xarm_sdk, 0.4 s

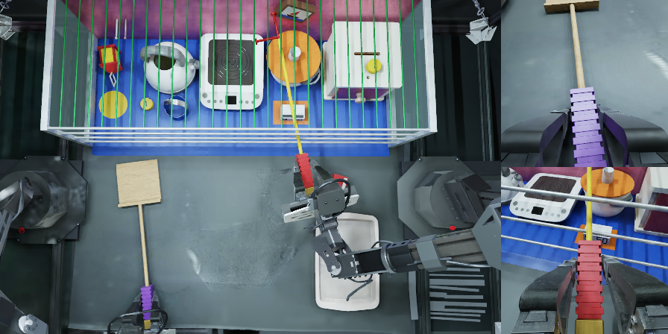R 72 -132 114, 90 24 -37, 26 -97 -1, 23. L -224 216 19, 81 2 -59, 2 -100 -2, 21. Camera -1 -7 853, 9 -2 -100, 0 -100 2
right.set_servo_cartesian([72.3, -131.7, 113.8, -179.0, -68.1, 14.2])
right.set_gripper_position(330)
left.set_servo_cartesian([-223.6, 216.2, 18.8, -178.4, -53.9, -0.2])
left.set_gripper_position(302)

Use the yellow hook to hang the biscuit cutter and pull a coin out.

right.set_servo_cartesian([72.1, -131.7, 113.7, -178.9, -68.1, 14.0])
right.set_gripper_position(0)
left.set_servo_cartesian([-221.7, 217.1, 16.5, -177.2, -54.1, -0.8])
left.set_gripper_position(0)
